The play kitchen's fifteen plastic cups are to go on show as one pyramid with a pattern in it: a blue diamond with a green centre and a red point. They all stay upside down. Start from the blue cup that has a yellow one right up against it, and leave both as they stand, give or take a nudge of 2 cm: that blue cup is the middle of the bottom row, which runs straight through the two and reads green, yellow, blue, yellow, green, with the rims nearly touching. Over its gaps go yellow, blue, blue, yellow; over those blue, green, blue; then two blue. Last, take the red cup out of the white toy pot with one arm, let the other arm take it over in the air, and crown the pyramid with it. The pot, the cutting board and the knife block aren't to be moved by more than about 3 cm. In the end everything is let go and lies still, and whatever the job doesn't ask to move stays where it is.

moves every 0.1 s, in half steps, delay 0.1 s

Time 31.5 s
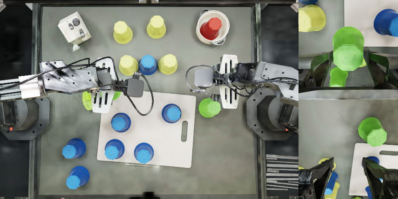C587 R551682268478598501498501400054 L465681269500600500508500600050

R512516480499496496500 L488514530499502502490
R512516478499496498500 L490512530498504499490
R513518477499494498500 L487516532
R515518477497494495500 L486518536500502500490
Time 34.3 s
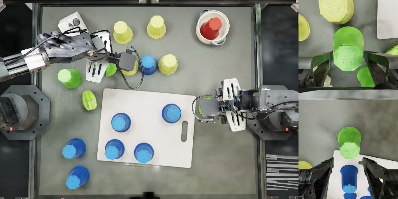C587 R556688252478597497514500401054 L460691291501600501519499598050

R506514493 L493514511
R505512495 L493512509
R507514498500502494500 L495510505
R507512498500502494500 L495512505
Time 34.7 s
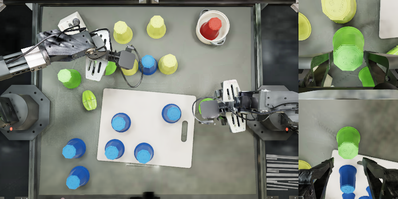C587 R556688252477597497515501401054 L460692292501600501519499598050

R506512500500502494500 L495510505
R506512500 L495510505
R506512500 L495510505
R507512498497502495500 L495508503
R506512500 L495508505
R506512500500502494500 L495510505
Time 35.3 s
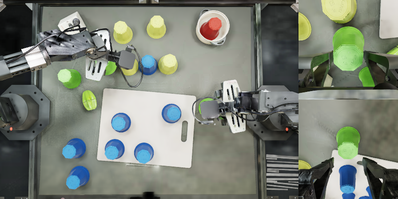C587 R556688251478597497515500401054 L460692292501600501519499598050

R506512500 L495508505
R506512500 L495508503
R506512500 L495508505
R506512500 L495508505
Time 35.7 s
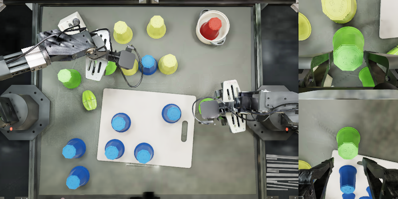C587 R556688251478597497515501401054 L460692292500600501519499598050

R506512500 L495508503
R506512500 L495508503
R506512500 L495508505
R506512500 L495508505
R506512500 L495508505
R506512500 L495508505
R506512500 L495508505
R506512500 L495506503
R506512500 L498504501
R506510500 L498504499
R504508499
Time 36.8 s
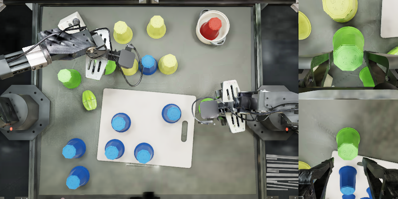C587 R556689251479598497515500401054 L460693293500600500519500598050

R504506501
R504506501
R506518500 L499512498
R506530500 L501520498
R506536502 L501524498
R506538502 L501524498
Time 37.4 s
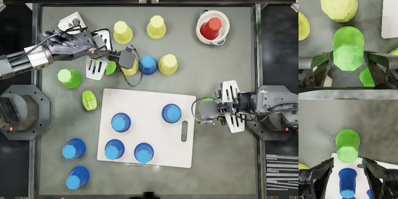C587 R557692251479598497514500401054 L460695293500600500519500598050

R504538501 L501526498
R504538501 L501526498499500498490
R504532501 L501524498
R504528501 L500520500
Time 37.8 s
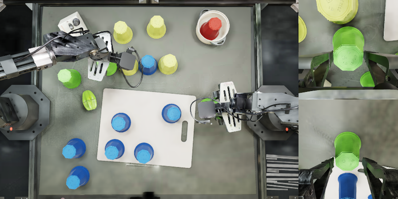C587 R557697251479598497514500401054 L460699293500600500519500598050

R504522501 L499516498
R504516501 L499512498
R504512501 L501508498
R504508501 L501508498
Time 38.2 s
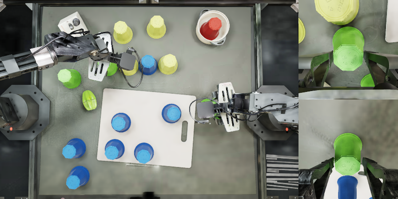C587 R557700251479598497514500401054 L460701293501600500519500598050

R504508501499500498482 L499508498500500500514
R504506501499500498482 L499508498500500500505
R504506501499500498485 L497508497
R506506502499500498486 L499504498
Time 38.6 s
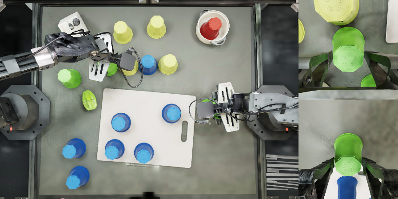C587 R557700251479598497515500401051 L460702293501600500519500598054

R506506502499502498486
R505506504
R505494504 L499490498
R505482504 L499478498
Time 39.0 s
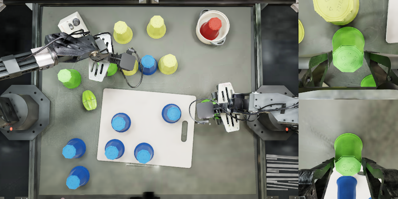C587 R557700251480598497515500401051 L460702293501600500519500598054

R503452503 L500446500
R495424505 L506414502
R487416517499514502490 L511402489502494492500
R483418531501526502490 L515406475503488490500
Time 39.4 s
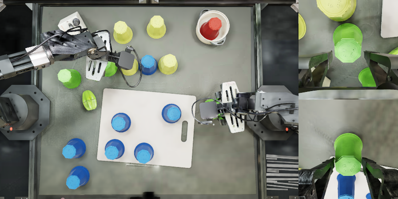C587 R558690251481598496514499401051 L458692292499600499518501598054

R469420566501536502490 L523412438503484488500
R458420594501538502490 L532412405504484487500
R453424611500540500490 L535412387502484486500
R452424615500540500490 L534412385502486486500
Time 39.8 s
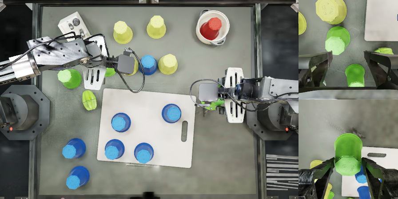C587 R552676264480598501492499400051 L462679279505600500506499600054

R465456584500528500490 L526442414501490488500
R477484554502518501490 L520470443501494490500
R485502533502512501490 L514488464502494492500
R486506529501512502490 L513494468502494494500
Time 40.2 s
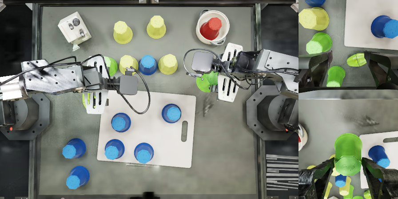C587 R548672275481598504480500402051 L466673267509600501499499600054

R485508533499512502490 L512498464502496494500
R485508533499512502490 L508500463502496494500
R489504526499510502490 L506500477
R490506522501510502490 L506502477
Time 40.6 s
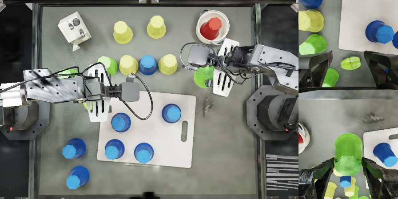C587 R546674278481598504475500403051 L467674261511599501497499600054

R487510523501510502490 L507506475501496496500
R489514526501512502490 L507510469501496496500
R490516528500512500490 L508512465501496496500
R491518526500512500490 L507512467501496496500
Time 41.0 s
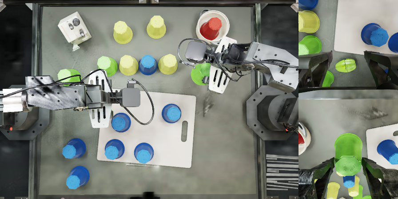C587 R544676281481598506470500405051 L469676257513599502493499600054

R491518526499512502490 L509512467501496496500
R492510521501510502490 L506510477
R494512521501510502490 L506512479501498498500
R494518521500510500490 L506518477501496498500
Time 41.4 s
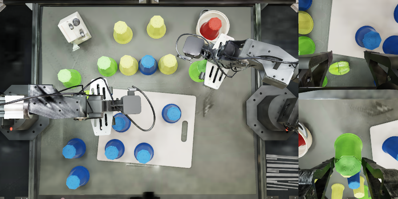C587 R543679284481598507466500406051 L470677253515599502491499600054

R494522523500512500490 L508520471501496496500
R496522522500512500490 L507520469501496496500
R496520522500510500490 L508518471
R499520520500510500490 L507518475501496498500
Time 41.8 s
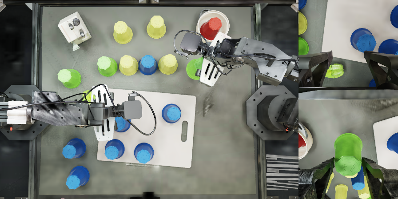C587 R542682286481598508461500408051 L471681248517599502488500599054

R499520518500510500490 L504516476
R500518516500510500490 L504516478501498498500
R502518517501508498490 L505514481502498499500
R502516515501508498490 L505512483
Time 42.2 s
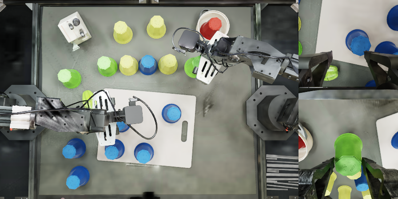C587 R541685288481598508457499410051 L472683245518598502485500599054

R502514515500506500490 L502512484502498499500
R503514513500506500490 L504510485
R505514514500506500490 L504510487
R503512513500506500490 L502510486501498498500
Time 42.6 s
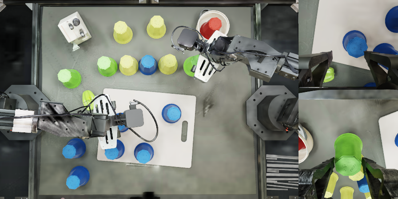C587 R540687290481598509455499411051 L472685243518598503484500599054

R503510511500506500490 L501510488
R503510511500506500490 L503508488
R503510511501506498490 L503508488
R503510511501506498490 L503508488
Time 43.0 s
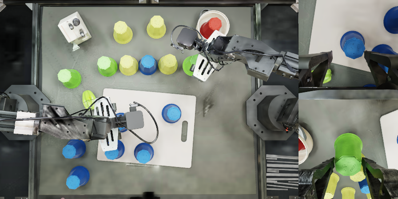C587 R540688290482598509454499411051 L473686241519598503483500599054

R503510511500506500490 L501508488501498498500
R501508511500506500490 L501508488
R503508513500506500490 L501508488
R503510511500506500490 L503506488
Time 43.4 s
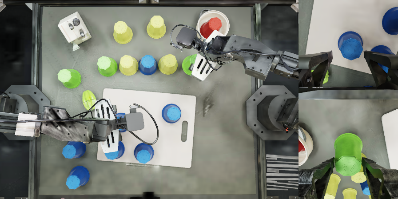C587 R539690291482598509452500412051 L473687240520598503482501598054

R503510511500506500490 L503506488
R503508511 L503506490
R504506509 L502504492
R504504507 L502502494
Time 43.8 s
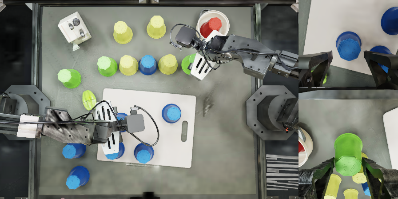C587 R539691292482598510451499413051 L473688239520598503482501598054

R506502508 L501502496
R504502507 L499502496
R504502507 L499500496
R504502507
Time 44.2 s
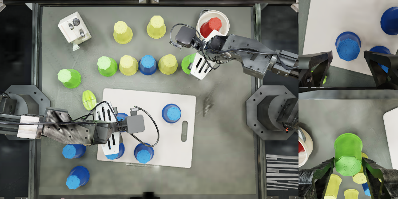C587 R539691292482598510451499413051 L473688239520598503482500598054

R504502507
R504502507
R505502505
R503502503
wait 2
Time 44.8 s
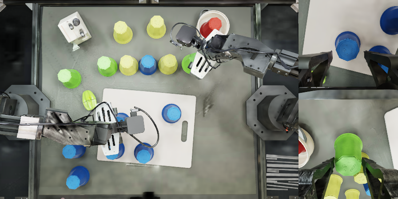C587 R539691293482598510450500413051 L473688238520598503482500598054

hold
R499510502 L500512500
R498520501 L499522502
R498526501502502499490 L501530502
R498528501 L501534504
R494528498 L499536504
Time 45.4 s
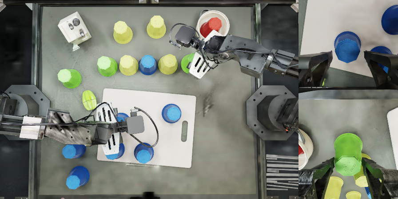C587 R539695293483598511449500414051 L473692238520598503483500598054

R495528496502498499490 L499536504
R495524496 L501530504
R493520494 L501522504
R496514493 L501516504
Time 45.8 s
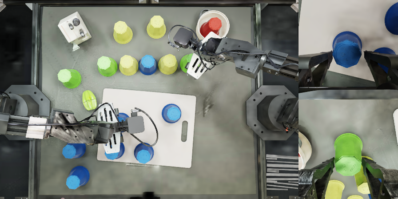C587 R539699294483598512448502414051 L473697238520598503483500599054

R497510495 L499514504
R498508491 L499510504
R500508492 L501506504
R500508492501498498514 L501504504500498500483
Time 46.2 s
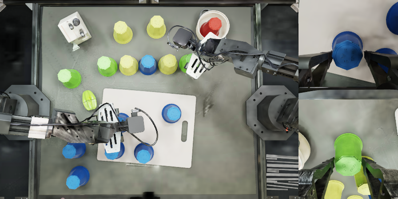C587 R538700294482598512448502414051 L473699238520598503483500599054

R500506492 L501502504500498500483
R500508492 L501502504500500500487
R500502492 L499502504500498500487
R498500493 L499502504500498500487
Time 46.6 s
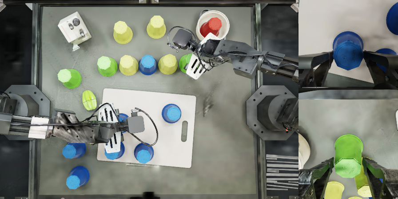C587 R539701294483598513448502414054 L473699238520598503482500598050

R498500493
R498488493 L501490504
R498476493 L501478504
R495444495 L501448504
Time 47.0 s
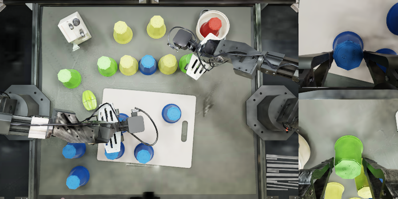C587 R540701293485598512448502414054 L472699238519598504482500598050

R490414497 L505418504
R492402485504492509500 L504406516499496496490
R494406469503484511500 L502408530499494496490
R498408433505480514500 L497410565499492496490
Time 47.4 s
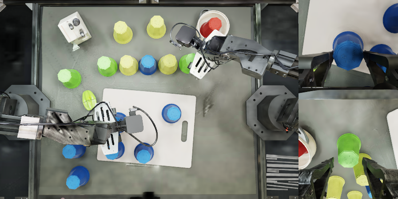C587 R540688292483598512450502413054 L472686240518598504481499598050

R500410402505478514500 L496412598499488496490
R494414384503476513500 L501414616499486496490
R490420379501478511500 L506414620499488496490
R487452411502484509500 L512440591499492496490
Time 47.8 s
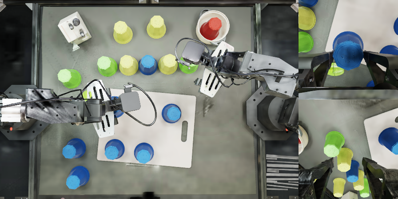C587 R540674274475596511461500408054 L471673258518598506475499597050

R484476444502488509500 L513466559499494498490
R484492467502492507500 L515482537
R485500471503494505500 L515492535501496498490
R485504465501492504500 L515494537
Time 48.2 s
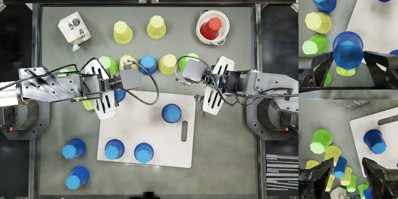C587 R537672266471595510465499406054 L472670266518598506472500596050

R487506465501492504500 L514496541
R490504476501494502500 L512494530
R489508478501494502500 L515496527499496498490
R487514478501494502500 L519498530
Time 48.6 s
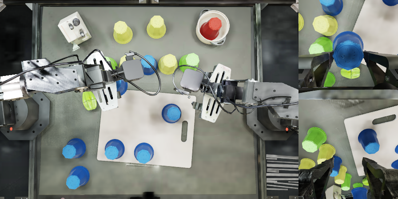C587 R535672262469594510468499405054 L473670271518598507470499595050

R485518473501492502500 L521498535
R483520470501492502500 L520498539501496498490
R483520470501492502500 L521498537
R481520470501492502500 L521498537499496496490
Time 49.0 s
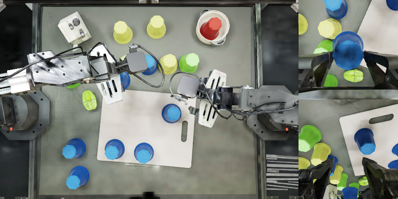C587 R533675258466594509471499404054 L476671276518598507469499595050

R489514478 L517494528
R486514482 L517494528
R484518481500494500500 L523496529501496498490
R482520476501492502500 L524498532
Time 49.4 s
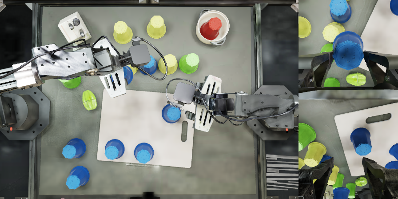C587 R530678255466593509473499404054 L478671280518598507467500594050

R482520476501492502500 L524498532
R484520477501492502500 L523498531501496498490
R485518479501494502500 L521496531
R486516482501494502500 L517496528
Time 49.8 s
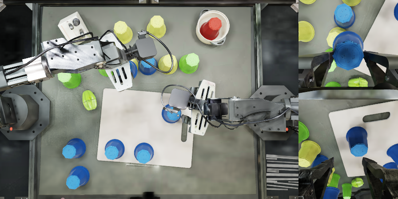C587 R527681252464593508476499403054 L481673284517598507465499594050

R488516482499494502500 L518494526
R488514484500494500500 L518494524499498496490
R490514485 L517494521
R490510485501494502500 L515494521
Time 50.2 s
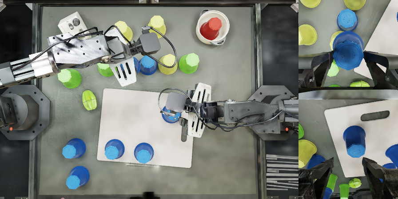C587 R525684251463593508478499402054 L483673287517598507465500594050

R487508486501494502500 L516492519501498496490
R491510487 L514492516
R493510488 L514492516
R491506487499496502500 L512492516
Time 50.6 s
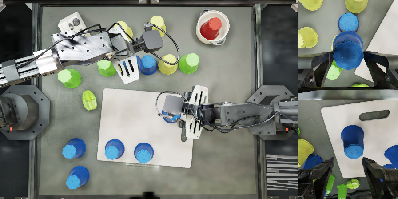C587 R524685249463592507479499402054 L485674289518598507464500593050

R492506490 L510494515501496498490
R492506490 L510492517
R492506490501496502500 L512492516
R493506488 L512492518
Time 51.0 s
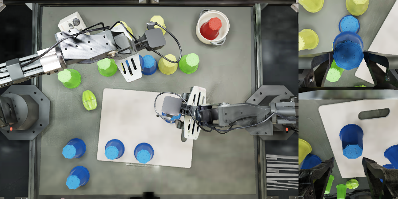C587 R523686249461592507480499402054 L487674290518598507464500593050

R494508486502494501500 L510492517
R495508488 L510492517
R493506488 L512490518
R493506488 L510492515
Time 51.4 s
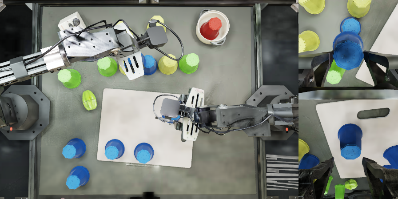C587 R522688248461592507481500402054 L488675291517598507463499593050

R492504490499496502500 L508490515
R494500492 L507490512
R496500493 L506488510
R498500493 L504488509
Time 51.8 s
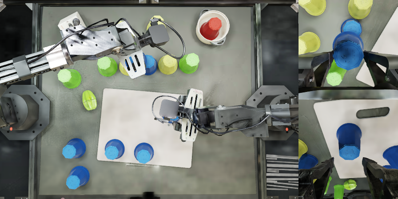C587 R521688247461592507481499402054 L489675292517598508463499593050

R498500493 L504488507
R498500493 L504490509
R500498494 L504488507
R500498494 L504490509
R500498494 L504488507
R497498495 L504490507
R500498494 L504490509
R499498496 L504488509
R497498495 L504488507
R497498495 L504488507
R500498494 L504488507
R500498494 L504488507
R499498496 L504490507
R497498495 L504490509
R499498496 L502490507
R500498494 L502492507
R499498496 L503492505
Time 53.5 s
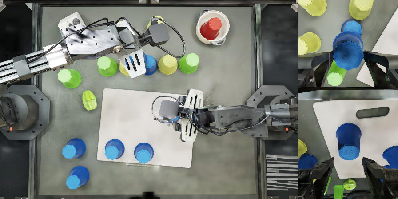C587 R521689247461592507482499402054 L489675293518598508463499593050

R499498496 L503492505
R499498496 L503492505
R500498494 L503492505
R500498494 L503492505
R500498494 L501494504
R499498496
R499498496
